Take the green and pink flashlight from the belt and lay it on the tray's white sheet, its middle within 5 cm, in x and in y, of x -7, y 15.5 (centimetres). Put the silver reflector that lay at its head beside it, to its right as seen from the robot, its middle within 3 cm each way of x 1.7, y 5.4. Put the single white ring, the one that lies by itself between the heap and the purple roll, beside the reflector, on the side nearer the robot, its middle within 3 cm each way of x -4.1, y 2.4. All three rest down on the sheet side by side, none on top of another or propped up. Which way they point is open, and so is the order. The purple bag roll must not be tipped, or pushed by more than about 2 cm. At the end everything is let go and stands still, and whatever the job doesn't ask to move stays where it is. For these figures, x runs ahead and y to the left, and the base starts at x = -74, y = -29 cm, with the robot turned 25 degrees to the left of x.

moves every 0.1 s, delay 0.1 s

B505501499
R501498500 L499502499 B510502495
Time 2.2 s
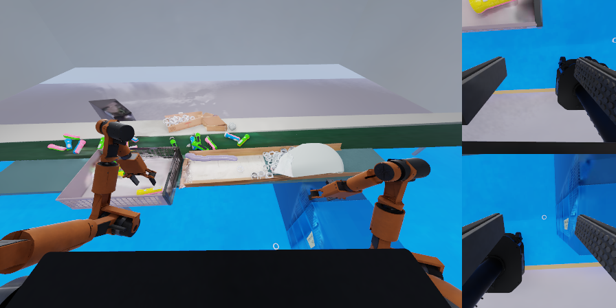C546 R598656331498596527600503497072e618639270 L397654348499600499600501498072e392626298 E500547

R502498500 L499502499 B514502493
L499501499 B518503491
B519504491
B519504490
B519504490
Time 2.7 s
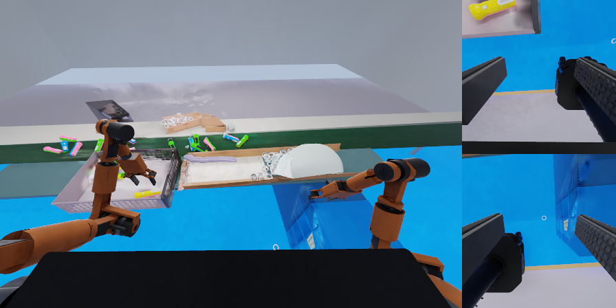C545 R600655334498596527600503498072e621638273 L399652350499600499600501499072e395625299 E500547

B519504490
B519504490
B520504490
B520504490
B520504490
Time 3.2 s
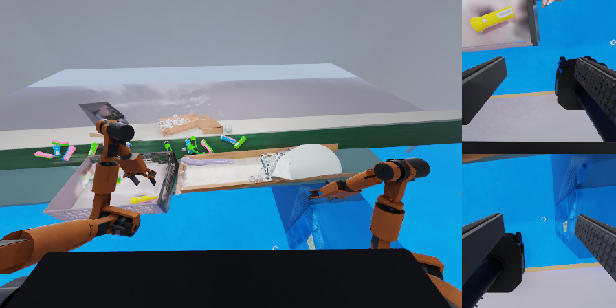C545 R598657333498596527600503499072e620640272 L398654347499600499600501500072e394627296 E500547

B519505490
B519505490
B519505490
B519504490
B519504490
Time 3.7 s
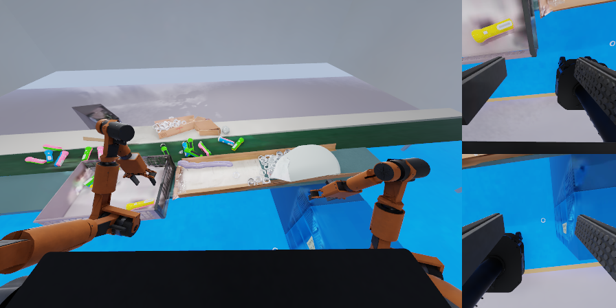C546 R601657331498596527600503498072e622640270 L400655346499600499600501499072e396628296 E500547

B519504490
B519504490
B519504490
B520504490
B520504490
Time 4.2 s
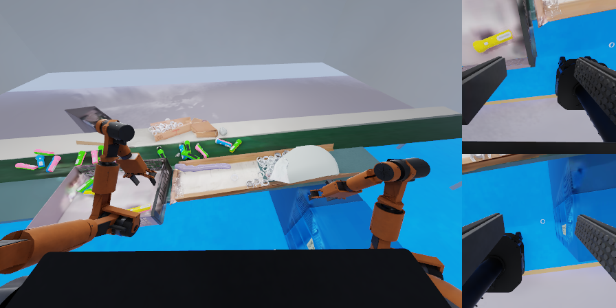C546 R601657327498596527600503497072e621640266 L400654345499600499600501498072e395627295 E500547

B520504490
B519505490
B519505490
B519505490
B519504490
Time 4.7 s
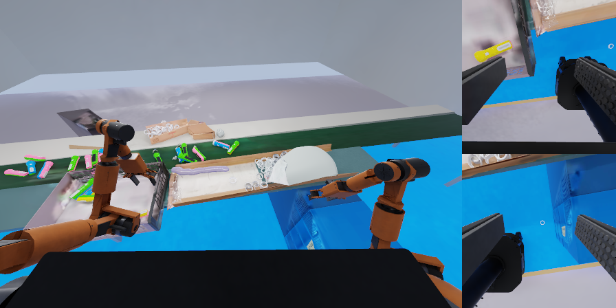C547 R598658329498596527600503498072e619642268 L398656345499600499600501499072e393629294 E500547

B519504490
B519504490
B519504490
B519504490
B519505490
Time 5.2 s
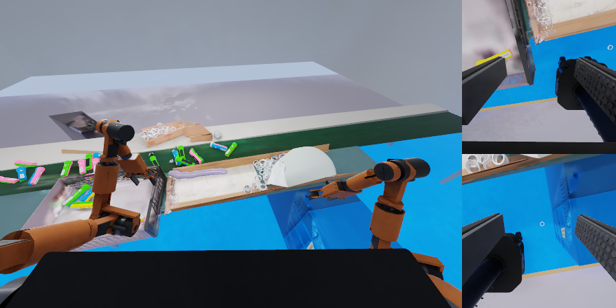C546 R601659332498596527600503498072e622642271 L401656348499600499600501499072e396629297 E500547

B519505490
B520505490
B520504490
B520504490
B519504490
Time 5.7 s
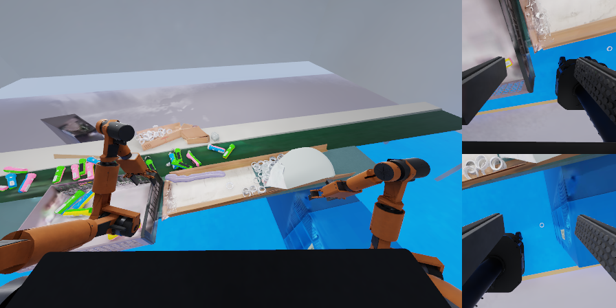C546 R600660327498596527600503498072e621643266 L400657343499600499600501499072e395630292 E500547

B519504490
B519504490
B519504490
B519504490
B519504490
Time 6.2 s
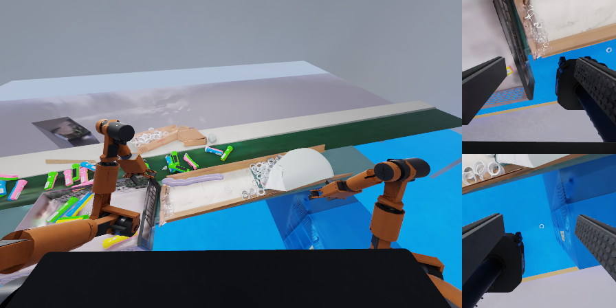C545 R598656333498596527600503498072e619640272 L397654349499600499600501499072e393627298 E500547

B519504490
B519504490
B519504490
B519504490
B519504490
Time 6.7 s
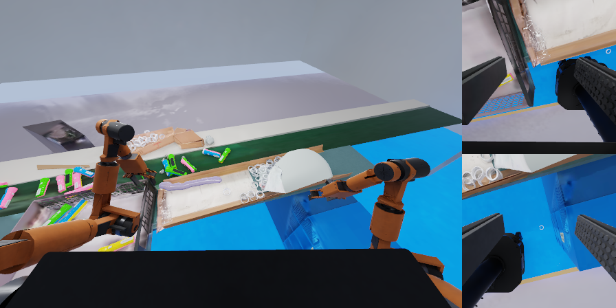C546 R598656328498596527600503498072e619639267 L397653344499600499600501499072e393626294 E500547

B519503490
B520503490
B520503490
B520503490
B520503490
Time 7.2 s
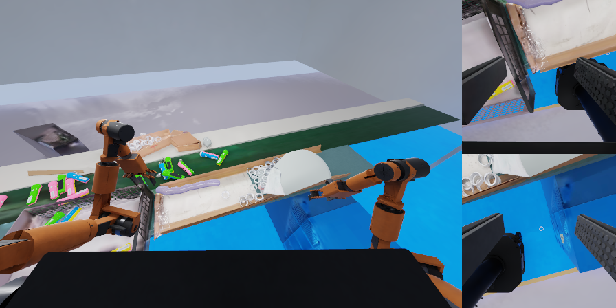C546 R597655332498596527600503497072e618638271 L396652349499600499600501498072e392625298 E500547

B520502490
B519502490
B519502490
B519502490
B519502490
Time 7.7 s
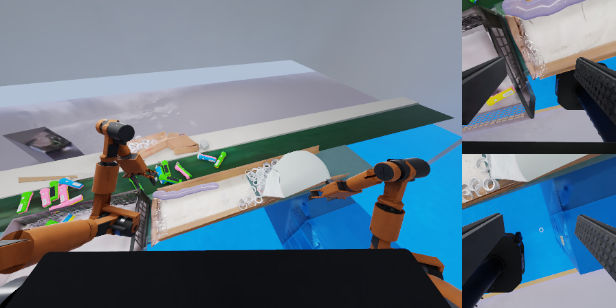C546 R596658335498596527600503498072e617641274 L396655351499600499600501499072e391628300 E500547

B520502490
B520502490
B520502490
B520502490
B520502490
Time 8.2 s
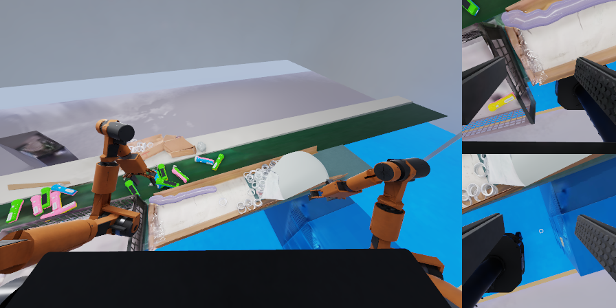C545 R600655334498596527600503496072e620638272 L399652353499600499600501497072e394625302 E500547

B520502491
B520503490
B519503490
B519503490
B519502490
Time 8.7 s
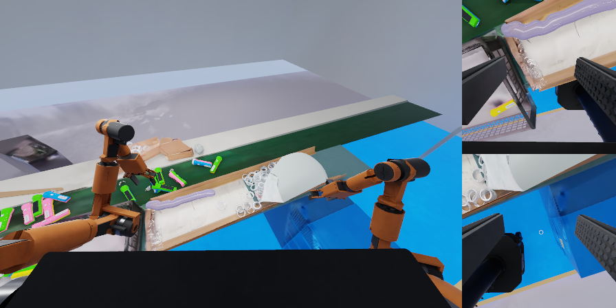C546 R600657333498596527600503499072e622640273 L400654348499600499600501500072e396627297 E500547

B520502490
B520502490
B520502490
B520502490
B520502490
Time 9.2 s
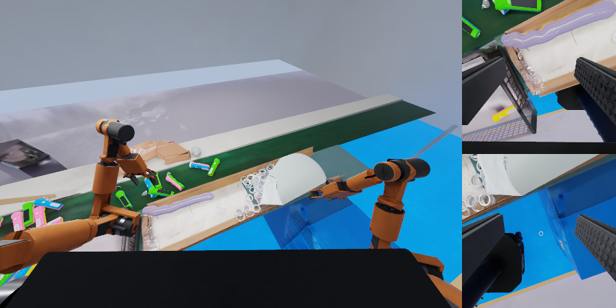C546 R600656333498596527600503497072e620639272 L399654350499600499600501498072e394626299 E500547

B519502490
B519502490
B519503490
B520503490
B520503490
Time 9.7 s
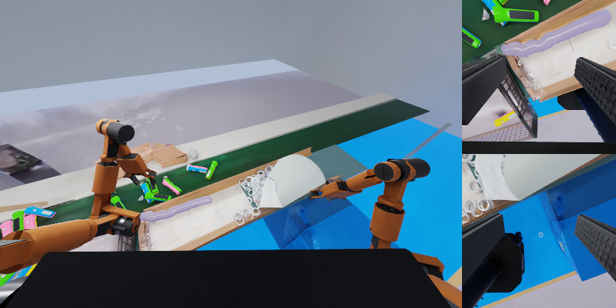C546 R602656330498596527600503498072e623639269 L402654347499600499600501498072e397626296 E500547

B520502490
B520502490
B520502490
B520502490
B520502490
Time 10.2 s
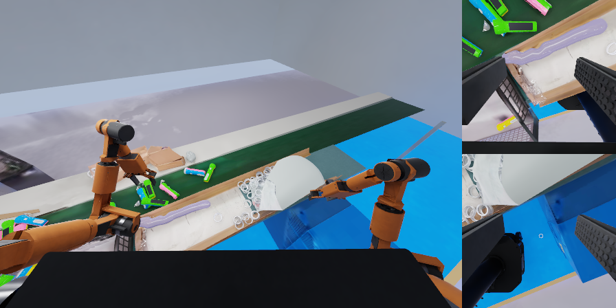C545 R598656334498596527600503498072e619639273 L398654350499600499600501499072e393626299 E500547

B520502490
B519502490
B519503490
B519503490
B520503490
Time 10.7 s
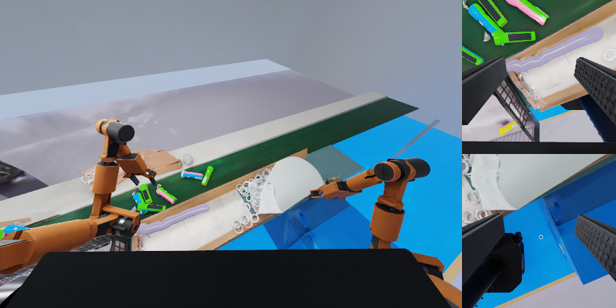C546 R594657330498596527600503498072e615640269 L394655346499600499600501499072e389628295 E500547

B520502490
B520502490
B520502490
B520502490
B520503490
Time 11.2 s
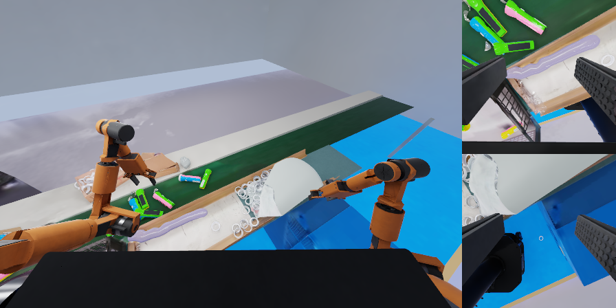C546 R600663331498596527600503497072e621646270 L399660348499600499600501498072e395633297 E500547

B520503490
B520503490
B520502490
B520502490
B519502490
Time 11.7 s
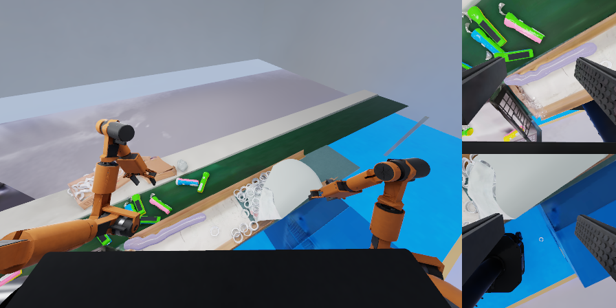C546 R600655334498596527600503497072e620638272 L400652352499600499600501498072e394625301 E500547

B519502490
B519503490
B520503490
B520503490
B520503490
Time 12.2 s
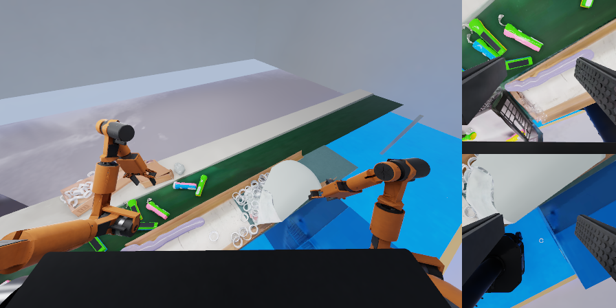C546 R598658330498596527600503497072e619641269 L398655348499600499600501498072e393628297 E500547

B520502490
B520502491
B515501493
B510501496
B505500498
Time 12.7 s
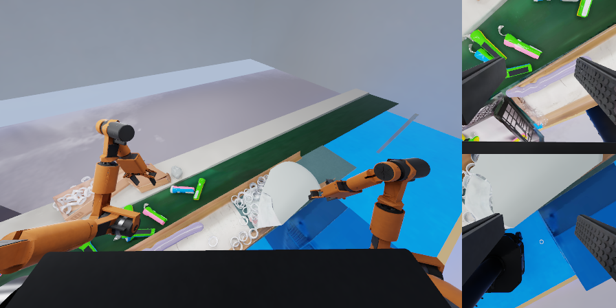C545 R599655330498596527600503497072e619638269 L398652348499600499600501498072e393625297 E500547

hold
hold
hold
L500504501500498500500e500502498
L499517504501491500500e501507491
L498535507502482499500e501515482
